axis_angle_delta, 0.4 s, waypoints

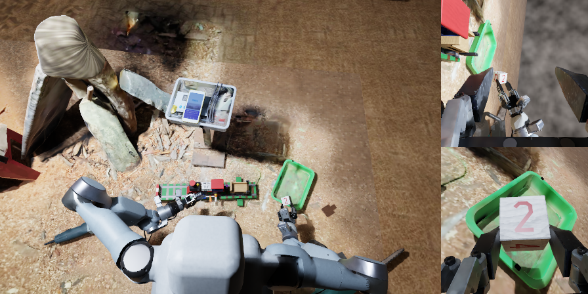R 307 -389 160, 83 -13 -54, 18 -85 49, 45. L 313 58 297, 48 -86 -17, 11 -14 98, 62. Camera 25 -30 1568, 40 1 -92, 3 -100 0

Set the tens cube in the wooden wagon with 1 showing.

right position: 0.6 12.8 4.2; rotation: -0.44 -0.34 0.83 27.5; gripper: 0.0
left position: -0.1 -0.1 0.1; rotation: 0.16 0.88 -0.45 0.1; gripper: 6.2
